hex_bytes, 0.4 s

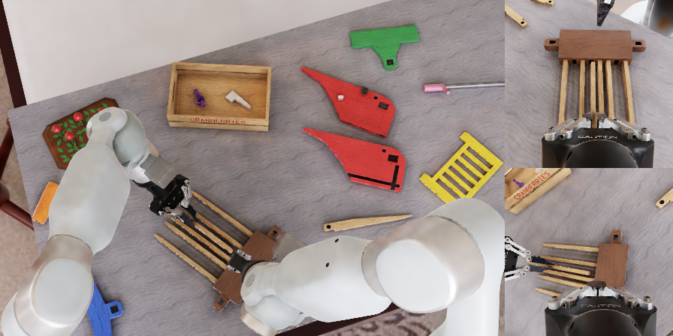R -17 1282 256, -18 91 37, 83 35 -44, 0. L -120 1348 347, 39 86 -31, -61 -1 -79, 8. Camera 1458, 0 95 33, 100 0 0

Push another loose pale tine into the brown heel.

7B18709397107F174BFFF7FD8068247FA8077F9FFF
